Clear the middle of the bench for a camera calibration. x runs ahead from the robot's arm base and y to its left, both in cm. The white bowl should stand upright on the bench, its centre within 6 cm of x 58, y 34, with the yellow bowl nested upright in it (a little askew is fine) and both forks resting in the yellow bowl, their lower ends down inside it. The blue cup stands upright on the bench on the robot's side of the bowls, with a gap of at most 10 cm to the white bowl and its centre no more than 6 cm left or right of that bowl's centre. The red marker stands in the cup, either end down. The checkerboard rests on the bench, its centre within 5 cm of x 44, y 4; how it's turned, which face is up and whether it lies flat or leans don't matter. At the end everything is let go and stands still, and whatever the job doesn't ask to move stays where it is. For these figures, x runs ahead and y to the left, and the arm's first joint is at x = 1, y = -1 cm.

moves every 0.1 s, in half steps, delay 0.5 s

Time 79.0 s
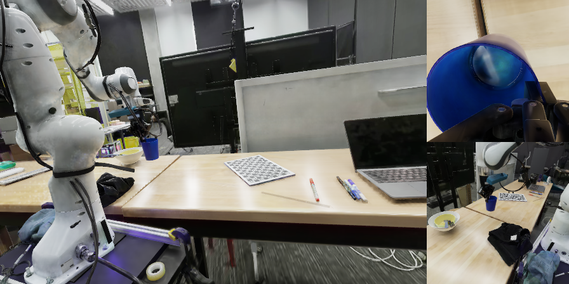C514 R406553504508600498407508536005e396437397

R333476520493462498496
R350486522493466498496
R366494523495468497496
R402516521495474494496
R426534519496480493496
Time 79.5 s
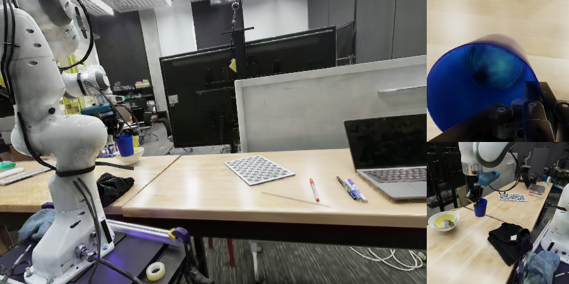C514 R370546507509600502401509508005e392437397

R456554514496488493496
R471566512498494494496
R484572512500498494496
R489576509500500494496
R494576505502502493496
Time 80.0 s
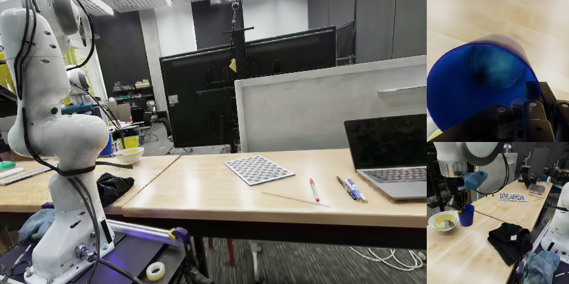C514 R345545509507600502401507488005e391438406

R497578503503502495496
R497578500503502495496
R499578498503502495496
R502568499503502495496
R502560499505504493496
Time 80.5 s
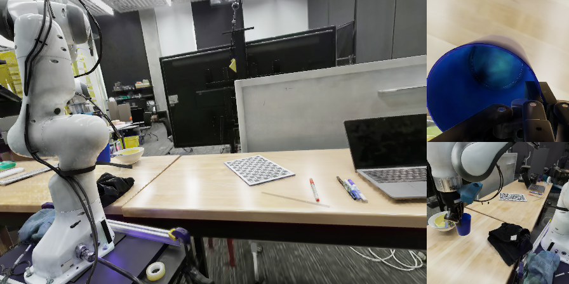C514 R342557511507600500402507484005e391441416

R502538499505504493496
R502522499505502493496
R502508499505502493496
R504504499505502493496
R504504499505502493496
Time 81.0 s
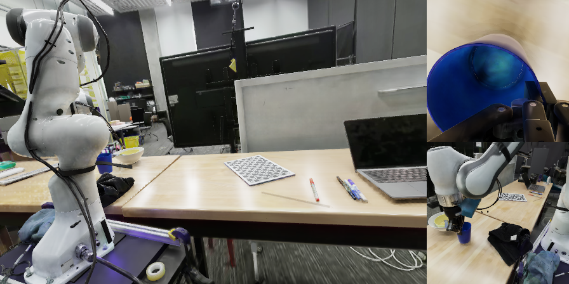C514 R342571511507600499402507484005e392444423

R504504499505502493496
R503504497
R500504497
hold
R502502499500500500526
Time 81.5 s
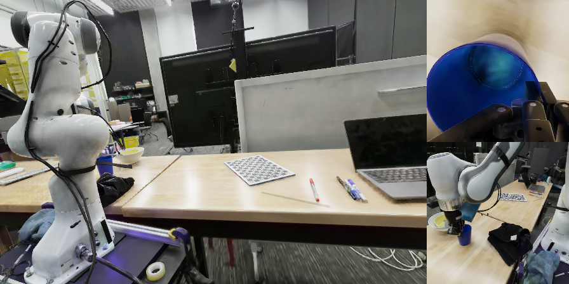C514 R342573511508600500402508484005e392445425

R502500499500500500526
R502500499498500501524
R502500499498500501514
R500498500500500500505
hold
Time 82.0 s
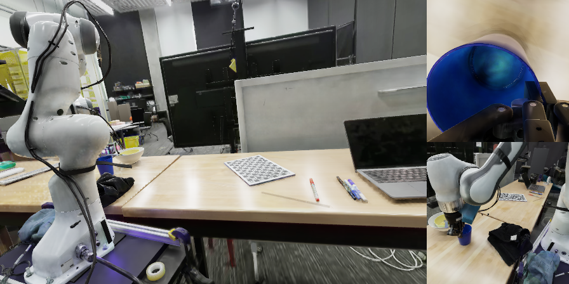C514 R342573511510599501402510485006e391445425

hold
hold
hold
hold
hold
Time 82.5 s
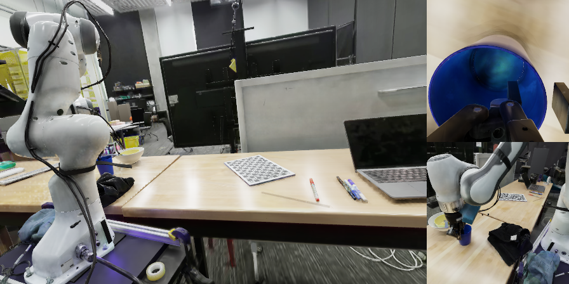C514 R342573511510599502402510485031e391444424

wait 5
R497476500
R494454500
R500432497
R508418491498502501500
R542426482498508501500
R575442477500512503500
R624468469501520502506
R660488462503524503506
R682498459505528503508
R686502458508530503500
R685504457510530502506
